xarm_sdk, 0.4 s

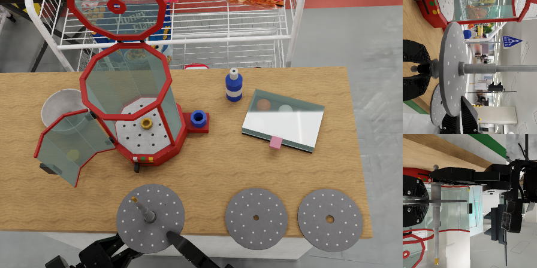R 279 -83 112, 62 78 1, 0 0 100, 5. L 318 -34 55, 62 -78 -6, -78 -62 0, 12. Camera 151 -204 851, 43 8 -90, 1 -100 -9
right.set_servo_cartesian([278.7, -82.7, 111.6, 89.7, 0.1, 141.4])
right.set_gripper_position(48)
left.set_servo_cartesian([318.5, -34.4, 55.2, -176.0, -86.7, -55.7])
left.set_gripper_position(117)

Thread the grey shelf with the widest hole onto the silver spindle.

right.set_servo_cartesian([278.4, -82.2, 100.0, 89.7, 0.1, 141.5])
right.set_gripper_position(0)
left.set_servo_cartesian([318.4, -34.7, 55.3, -175.9, -86.7, -55.8])
left.set_gripper_position(0)
